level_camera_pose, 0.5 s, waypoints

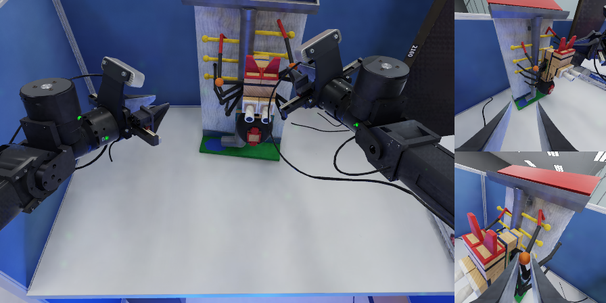R 135 349 508, -49 9 87, 84 -24 50, 18. L -123 375 433, 62 21 76, 77 -1 -63, 36. Camera 703, 1 76 65, 100 -1 0
R534587377451509587584476550018 L469594358562521576577499437036

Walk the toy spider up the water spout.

R533592377449510585583481552011 L469594358562521575577500436036
